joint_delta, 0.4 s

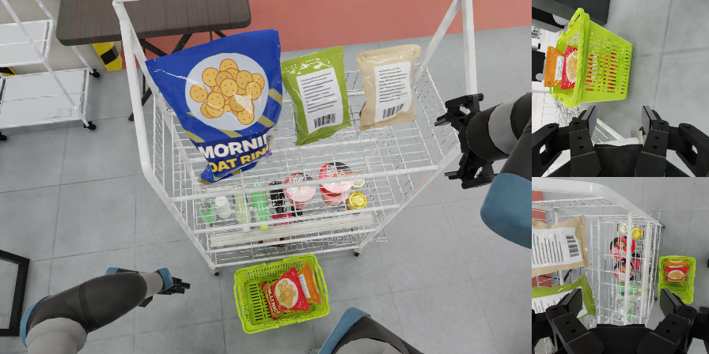R joints -223 -112 131 -124 -76 47, 403 -363 1127, 35 0 -94, -94 -2 -35, 85. L joints -165 43 35 -130 -138 210, 374 301 200, -20 -82 -53, -15 56 -81, 50. Camera 152 1 1651, 42 -7 -91, -15 -99 1

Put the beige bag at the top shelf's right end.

R499501501503500499501 L500500500500500500499
